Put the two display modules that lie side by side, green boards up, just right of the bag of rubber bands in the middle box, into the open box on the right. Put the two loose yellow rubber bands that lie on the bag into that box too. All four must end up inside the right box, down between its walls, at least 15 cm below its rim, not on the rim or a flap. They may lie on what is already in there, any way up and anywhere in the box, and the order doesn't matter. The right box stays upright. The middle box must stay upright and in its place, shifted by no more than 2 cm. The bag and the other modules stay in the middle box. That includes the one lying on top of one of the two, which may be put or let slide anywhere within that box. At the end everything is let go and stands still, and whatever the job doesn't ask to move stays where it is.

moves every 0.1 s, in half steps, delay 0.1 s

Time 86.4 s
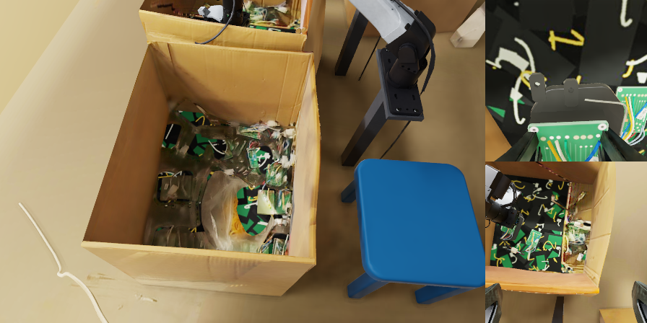C563 R532573499454589502507502600099 L492685447498600503546498589044

L505576493
L501570496
L501566496
L501552496
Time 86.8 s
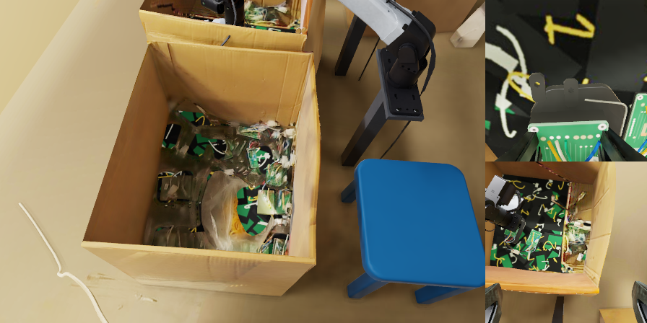C563 R532573499454589502507502600099 L494693446500600501546499589044

L499548496
L498546498
L500548498
L501550496
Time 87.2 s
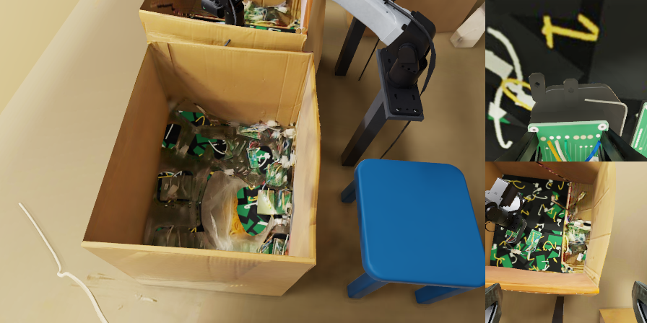C563 R532573499454589502507502600099 L493697446500600501546499589044

L503550494
L501550496
L501544496
L501540496
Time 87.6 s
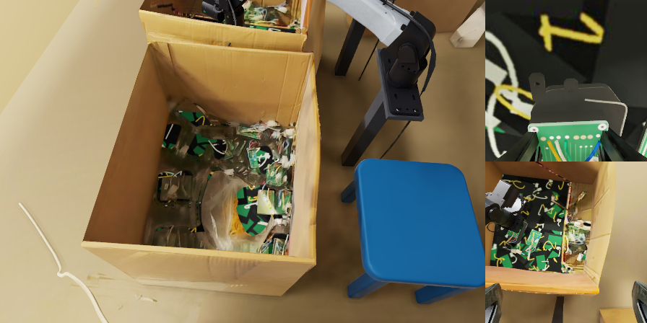C563 R532573499454589502507502600099 L494699446500600501546499589044

L501534496
L501532496
L501532496
L501532496
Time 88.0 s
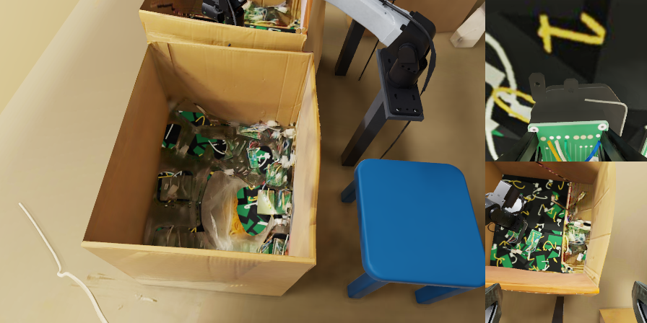C563 R532573499454589502507502600099 L493700446500600501546499589044

L505528493
L505518493
L500506498
hold
